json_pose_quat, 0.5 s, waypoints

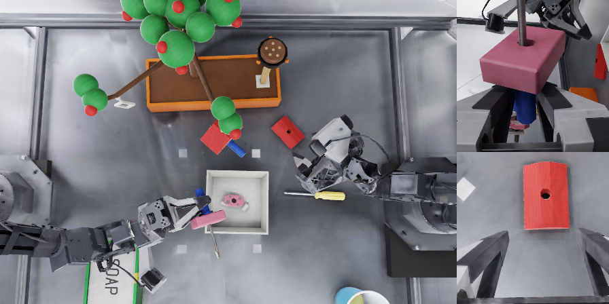R 125 -192 54, 47 44 -77, 67 -74 -1, 57. L 0 26 165, 38 -92 -2, -8 -1 -100, 13. Camera -6 -5 883, 14 -2 -99, 0 -100 2
{"right": {"position": [0.125, -0.192, 0.054], "rotation": [0.128, -0.878, -0.338, -0.314], "gripper": 0.057}, "left": {"position": [0.000, 0.026, 0.165], "rotation": [0.111, -0.166, 0.693, -0.692], "gripper": 0.013}}

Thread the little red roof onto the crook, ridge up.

{"right": {"position": [0.127, -0.194, 0.050], "rotation": [0.123, -0.879, -0.338, -0.314]}, "left": {"position": [0.006, 0.031, 0.176], "rotation": [0.159, -0.118, 0.699, -0.687], "gripper": 0.000}}
